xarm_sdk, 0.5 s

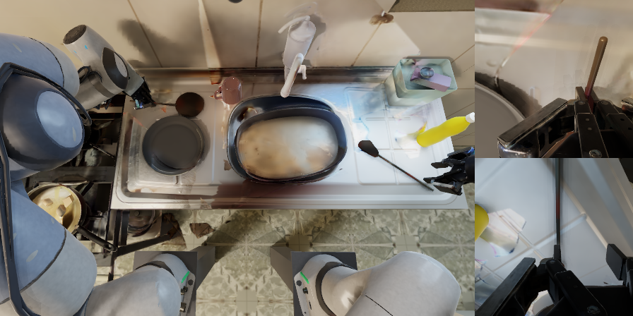R 305 -559 127, 13 19 -97, -81 58 1, 53. L 596 344 28, -2 -20 -98, 100 8 -4, 7. Camera 153 9 841, 27 2 -96, 0 -100 -2
right.set_servo_cartesian([304.8, -559.3, 127.2, 179.6, 13.5, -125.6])
right.set_gripper_position(514)
left.set_servo_cartesian([595.6, 344.3, 27.7, -177.8, 11.5, 95.0])
left.set_gripper_position(65)

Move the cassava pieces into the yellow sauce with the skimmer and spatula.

right.set_servo_cartesian([304.8, -559.3, 127.2, 179.7, 13.3, -125.4])
right.set_gripper_position(510)
left.set_servo_cartesian([605.1, 352.0, 26.6, -178.4, 10.5, 93.9])
left.set_gripper_position(0)
